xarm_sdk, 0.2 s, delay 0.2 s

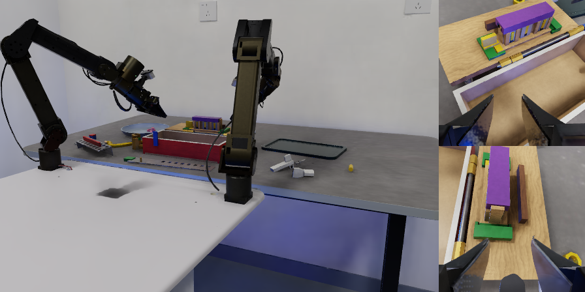R 435 -120 122, 16 72 -67, 98 -2 21, 41. L 301 100 131, 61 -43 -66, -51 -86 9, 28. Camera -817 -631 371, 88 40 -26, 41 -91 -1
right.set_servo_cartesian([435.3, -119.9, 122.0, 162.7, -45.2, 101.3])
right.set_gripper_position(413)
left.set_servo_cartesian([301.2, 100.3, 131.2, 172.6, -48.0, -25.1])
left.set_gripper_position(277)

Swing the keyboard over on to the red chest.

right.set_servo_cartesian([456.9, -158.8, 108.9, 139.5, -39.7, 117.5])
right.set_gripper_position(423)
left.set_servo_cartesian([248.5, 110.5, 141.1, 174.4, -39.5, -21.1])
left.set_gripper_position(276)
